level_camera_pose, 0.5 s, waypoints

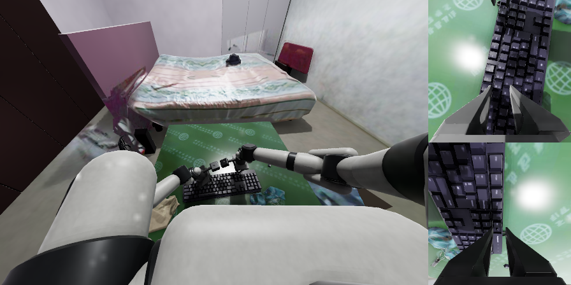R 136 649 414, 0 100 0, -14 1 99, 23. L -26 659 356, 50 85 19, 34 0 -94, 34. Base. Camera 695, -1 71 71, 100 1 0
R534662354500600500486501599023 L493665339550585519534500406034 B500500500

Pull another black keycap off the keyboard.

R533665352501600499485501599018 L493665339550585519534500406035
